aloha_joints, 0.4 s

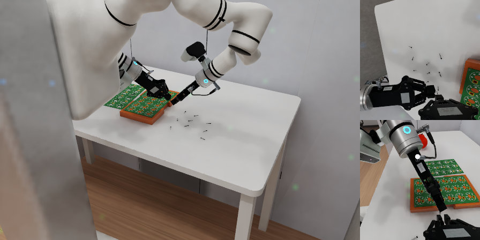R joints 40 86 -133 -52 121 59 -97, 337 -108 72, 1 69 -73, 100 -2 -1, 10. L joints -44 -104 155 87 -8 -29 66, 338 -81 80, 42 -62 -67, 0 73 -68, 1. Camera -561 -571 642, 75 37 -54, 44 -90 0
[-0.768, -1.818, 2.710, 1.513, -0.146, -0.504, 1.146, 0.02, 0.695, 1.498, -2.313, -0.904, 2.103, 1.035, -1.687, 0.17]

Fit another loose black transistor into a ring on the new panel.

[-1.335, -1.856, 2.771, 1.307, -0.722, -0.921, 1.318, 0.00, 0.739, 1.198, -2.607, -1.439, 1.734, 0.790, -0.999, 0.16]
